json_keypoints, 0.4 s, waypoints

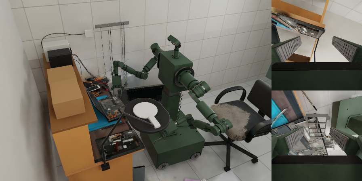R 553 -221 40, 4 26 -97, -98 18 0, 75. L 451 449 67, 94 3 -34, -13 95 -29, 85. Base. Camera 940 1482 1293, -27 -78 -56, -95 32 0
{"right": {"points": [547.7, -252.3, 156.0, 599.7, -229.8, 40.1, 506.4, -212.9, 40.3]}, "left": {"points": [338.2, 445.6, 106.9, 444.1, 499.2, 51.4, 458.2, 399.5, 81.7]}, "base": [0.0, 0.0, 0.000]}

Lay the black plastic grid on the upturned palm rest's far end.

{"right": {"points": [548.8, -254.2, 150.8, 596.2, -231.0, 34.7, 510.9, -215.8, 35.2]}, "left": {"points": [338.0, 445.8, 106.6, 443.9, 499.3, 51.1, 458.1, 399.6, 81.5]}, "base": [0.1, 0.0, 0.000]}
